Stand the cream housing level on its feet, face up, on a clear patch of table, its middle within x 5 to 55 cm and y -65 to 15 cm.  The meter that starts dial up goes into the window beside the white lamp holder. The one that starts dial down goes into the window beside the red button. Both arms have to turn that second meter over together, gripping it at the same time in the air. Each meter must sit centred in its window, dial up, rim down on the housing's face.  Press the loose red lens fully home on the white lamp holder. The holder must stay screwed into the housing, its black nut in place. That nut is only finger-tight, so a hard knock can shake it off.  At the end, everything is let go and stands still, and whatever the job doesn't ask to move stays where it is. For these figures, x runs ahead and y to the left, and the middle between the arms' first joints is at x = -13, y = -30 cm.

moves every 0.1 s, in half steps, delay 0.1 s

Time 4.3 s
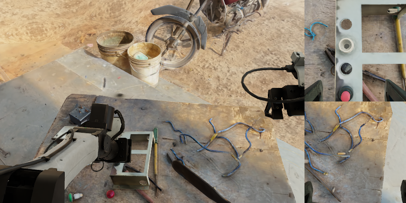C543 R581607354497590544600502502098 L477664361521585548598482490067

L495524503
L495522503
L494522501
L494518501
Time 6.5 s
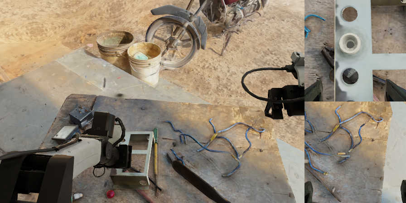C543 R581607354497590544600502502098 L477671362521585548598482489046

L500500500500500500460
L500500500500500500464
L500500500500500500464
L500500500500500500464
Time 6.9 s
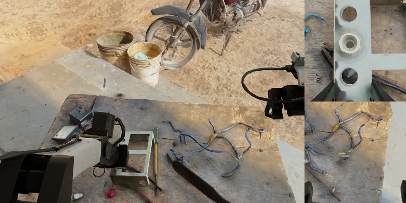C543 R581607354497590544600502502098 L477671362521585548598482489037

L501466506510500497490
L503434510521500497490
L504404519522500499490
L507382525520500499490
L506404559516494502490
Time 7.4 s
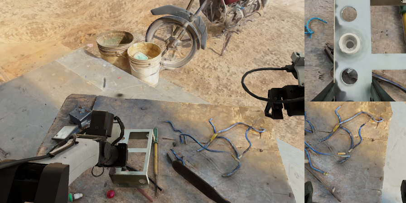C543 R581607354497590544600502502098 L476666360521585548598482489037

L505424598517490506490
L503452609513486510490
L500476573505488507490
L503480569503488508490
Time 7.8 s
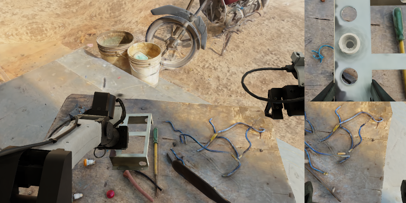C543 R581607354497590544600502502098 L476661373516584552599486492037

L503472583505486509490
L506470606509484509490
L503470579509488507490
L502476571507488507490
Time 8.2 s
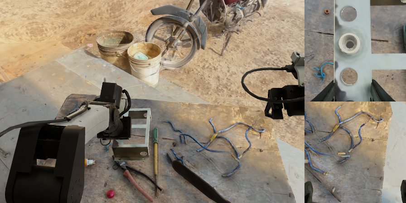C543 R581607354497590544600502502098 L476663385510586550599490497037

L503478569507488509490
L506480577509488507490
L507480568507488507490
L505474549507490505490
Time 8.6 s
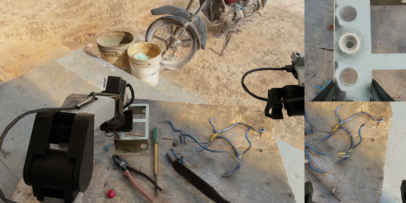C543 R581607354497590544600502502098 L475666393505588548600494501037

L507478537510492503490
L508482529512494502490
L508486527512496502490
L511488526510496501490
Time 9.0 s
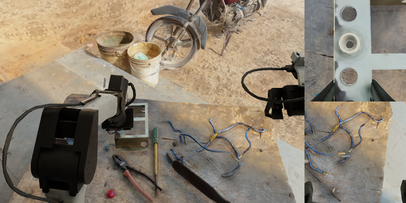C543 R581607354497590544600502502098 L475668396503587549600495503037

L509492519508496501490
L509494519508496501490
L510494517508496501490
L508494515506496503490
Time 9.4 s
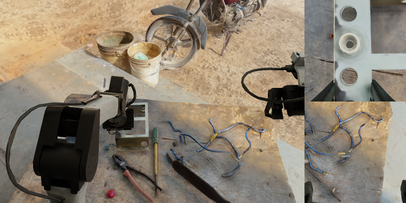C543 R581607354497590544600502502098 L475669397503587550600495504037

L509492511506496503490
L509488511506496503490
L509484511506496501490
L509484511506496501490
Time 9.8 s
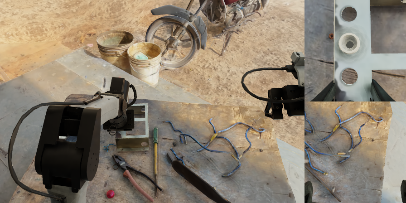C543 R581607354497590544600502502098 L475671397502587549600496504037

L509482511508498501490
L509484511506498501490
L505486509
L501486508
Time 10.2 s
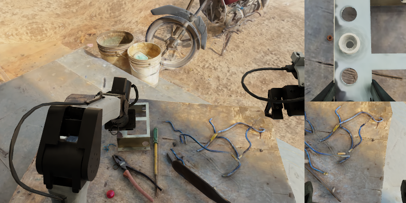C543 R581607354497590544600502502098 L476670398501586550600496505037

L499486508
L501488508
L499492504
L500494502
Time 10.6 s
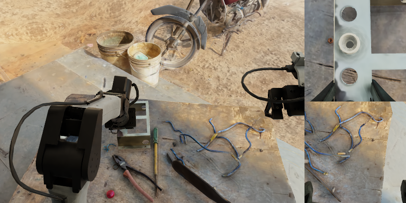C543 R581607354497590544600502502098 L476669399501586551600496505037

hold
hold
hold
hold
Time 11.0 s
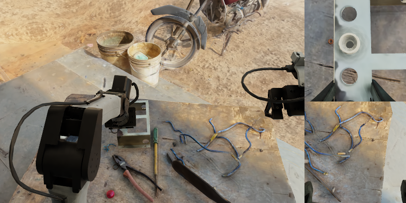C543 R581607354497590544600502502098 L476669399501586552600496505037

hold
L500506500
L500512500
L500512500
L500518500
L498526498
L499526496
L499534492
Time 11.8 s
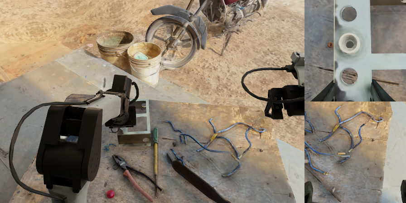C543 R581607354497590544600502502098 L476668400501584554600496505037

L498542488
L498540488
L496538483494500501490
L496538481492500501490
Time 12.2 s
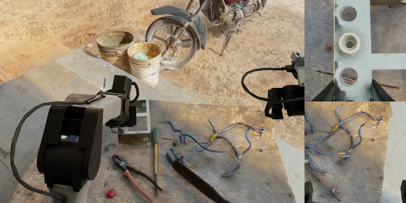C543 R581607354497590544600502502098 L477669401501584555600495505037

L496536481492500501490
L496536481492500501490
L496536481492500501490
L498530484494500501490
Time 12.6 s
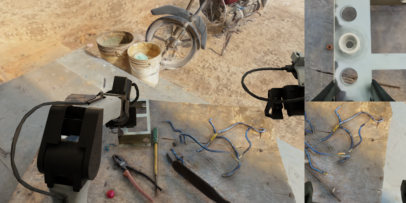C543 R581607354497590544600502502098 L476671400501585553600496505037

L497518490
L498506498
L500504498
L500504498
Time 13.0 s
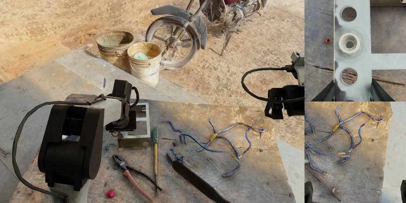C543 R581607354497590544600502502098 L476673399501585552600496505037

L501504496
L499504496
L499504496
L501504496
L501504496
L499504496
L499504496
L501504496498500500522
L501504496498500500522
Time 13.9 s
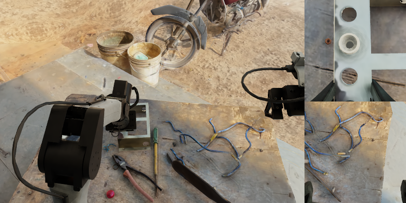C543 R581607354497590544600502502098 L476673399501585553600496505038

L501504496498500500519
L500500500
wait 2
L501468504506500499500
L501438508514500498500
L489408509521502495500
L477382509525504491500
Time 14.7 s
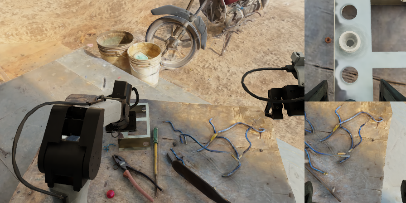C543 R581607354497590544600502502098 L476671399501584554600496505056

L456396498522512487512
L431428487512518484512
L422460477506524483506
L431472474502532482511
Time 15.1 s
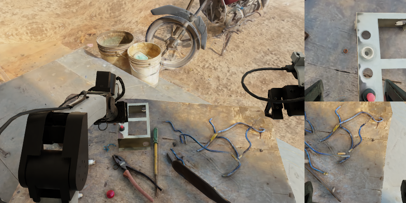C543 R581607354497590544600502502098 L464660399508580560599488503066

L439468472503536480511
L443460474507538481505
L442450480513538480510
L441442488515540480510
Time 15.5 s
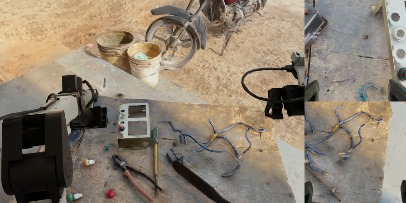C543 R581607354497590544600502502098 L451662391523582553597477494080

L440438496519540480506
L437446500519540480510
L438464496515538480510
L444470496517536482506
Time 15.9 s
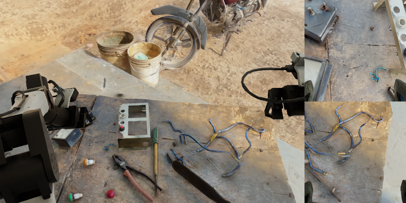C543 R581607354497590544600502502098 L438656387539578548592465482092

L459468505520530487500
L472480514519526491506
L479490519517520494506
L479500519515516494500
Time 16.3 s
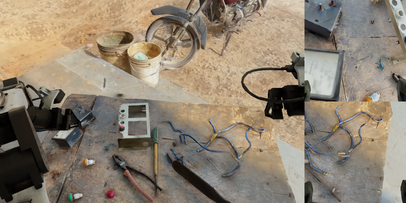C543 R581607354497590544600502502098 L431657386549574546587461471096

L480502515513512494500
L480496513513510496500
L484492514511510495500
L484492514511508495500
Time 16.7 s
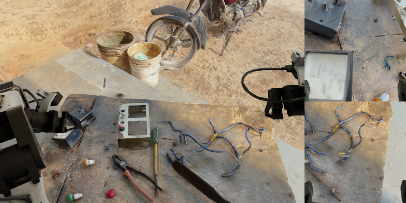C543 R581607354497590544600502502098 L428659387551573545586460468096

L484494514511508495500
L484496512509506495500
L486492512509506495500
L490486511510504497500
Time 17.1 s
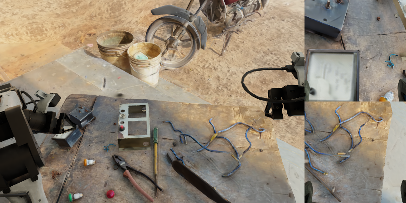C543 R581607354497590544600502502098 L426661388553573544585459467096

L492482511510504497500
L495482507508504497500
L495482509508504497500
L495482509510502497500
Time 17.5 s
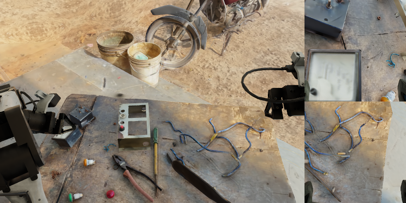C543 R581607354497590544600502502098 L426660388553572545584459465096

L497488508508502497500
L500494502
L500494502
hold
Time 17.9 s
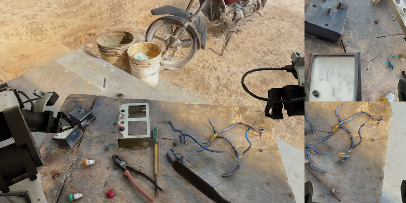C543 R581607354497590544600502502098 L426659388555570546583459463096

hold
hold
hold
L496514512502500502500
L495526524505502505500
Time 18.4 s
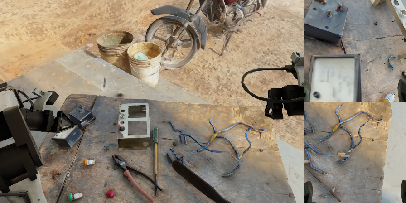C543 R581607354497590544600502502098 L426659389555569547583459463096

L495538525505502505500
L497538522
L500528514
L505524509
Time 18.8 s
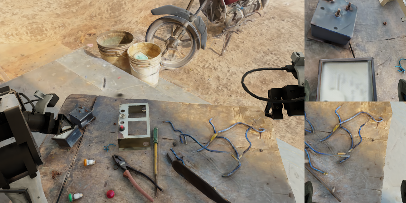C543 R581607354497590544600502502098 L424665392554569548584461462096

L505520507500502502500
L508520503498502500500
L508526501494500499500
L508522501
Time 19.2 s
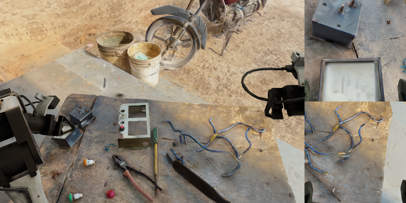C543 R581607354497590544600502502098 L424668392554569547584460462096

L508520501496502499500
L508520499
L508518501496500499500
L508512501
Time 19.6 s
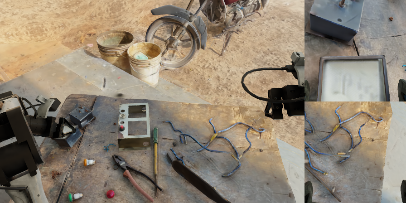C543 R581607354497590544600502502098 L424670392555569546583459463096

L508510501
L508508501
L506508501
L504510499
